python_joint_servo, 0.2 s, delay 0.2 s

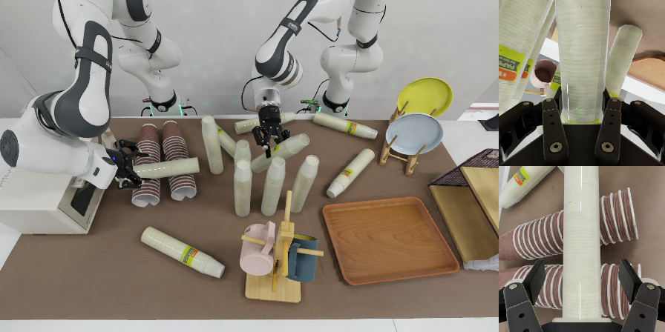R joints 12 17 -19 -100 28 86 -105, 510 -343 155, -44 44 -79, 90 15 -41, 76. L joints -7 -4 -52 -139 96 129 22, 471 66 168, 93 10 -36, -24 90 -37, 49. Camera 976 -44 797, -59 3 -81, 2 100 2
right.servo_j([0.207, 0.298, -0.331, -1.740, 0.487, 1.497, -1.831])
right.gripper.move(0.076)
left.servo_j([-0.121, -0.066, -0.904, -2.425, 1.681, 2.247, 0.378])
left.gripper.move(0.049)

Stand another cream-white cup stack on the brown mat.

left.servo_j([-0.107, 0.094, -0.896, -2.524, 2.342, 2.018, 0.362])
left.gripper.move(0.008)
